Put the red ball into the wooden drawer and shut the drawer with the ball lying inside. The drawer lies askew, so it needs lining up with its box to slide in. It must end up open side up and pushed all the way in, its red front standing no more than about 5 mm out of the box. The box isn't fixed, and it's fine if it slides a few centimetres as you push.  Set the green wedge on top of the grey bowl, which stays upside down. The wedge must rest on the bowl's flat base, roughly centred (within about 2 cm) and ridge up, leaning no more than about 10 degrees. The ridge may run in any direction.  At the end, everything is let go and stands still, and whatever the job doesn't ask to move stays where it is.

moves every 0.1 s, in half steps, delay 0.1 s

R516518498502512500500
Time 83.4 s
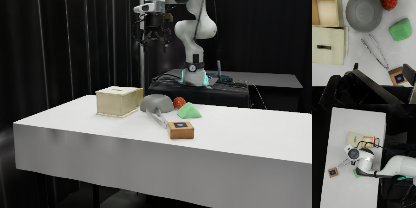C514 R499526584500600491594497466087e551419688

R534536498502526500500
R554558495504540499500
R570572493504548499500
R574578492504552499500
R573580494504554501500
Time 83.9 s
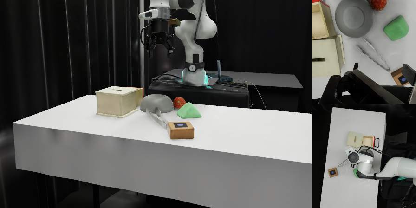C514 R507533583501600493586496449087e551419686

R569578495504556501500
R567576496505556503500
R567574496505556503500
R567574496502556501500
R567576496502556501500
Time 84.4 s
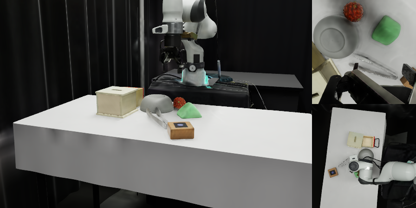C514 R521548582500600496563497422087e551421680

R567576496502556501500
R567576496504556501500
R569576495504554501500
R563568495504550501500
R556562494502544501500
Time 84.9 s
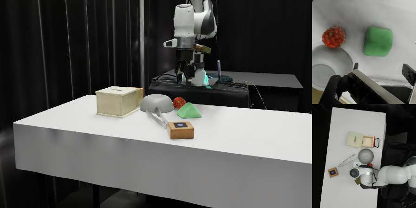C514 R534563581500600499532499405087e552424672

R536538495500530502500
R518520498500518502500
R506504499499510502500
R500496498498506500500
R500494498
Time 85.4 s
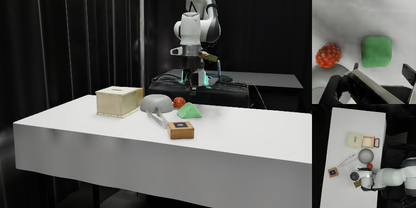C514 R540570581500600501518501402087e553427667

R500494498
R500494498
R500494500
R500496502
R500496502
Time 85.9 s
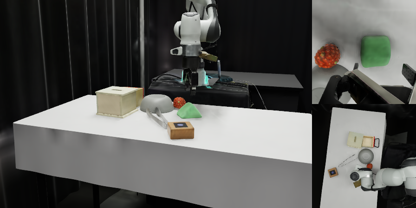C514 R540569580500600500516500401087e553427667

R500496502
R500496502
R500496502
R501498504
R501498504
R501500504
R501500506
R501500506
R501500504
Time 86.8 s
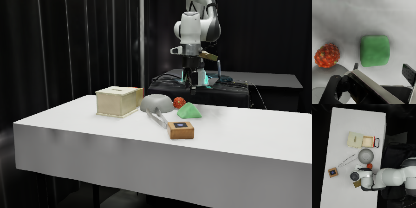C514 R539569580500600500516500401087e553427667

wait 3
R500526500500498502500
R502550500500496502500
R501574498
R500592492
R499596488
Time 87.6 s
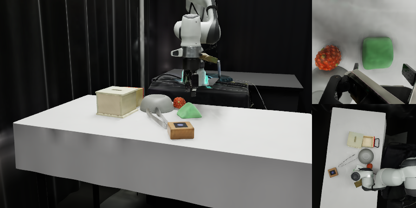C514 R540573582500600500517500401087e553428666

R497590486
R496578484
R495568481
R494548477
R494534477
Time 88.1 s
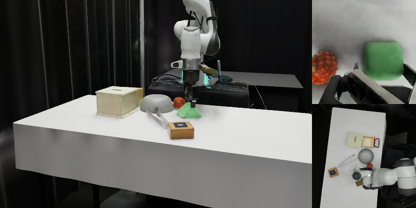C514 R541585583500600501517500401087e552433658

R494522477
R494518477
R494516477
R495518479
R496518483500496500460
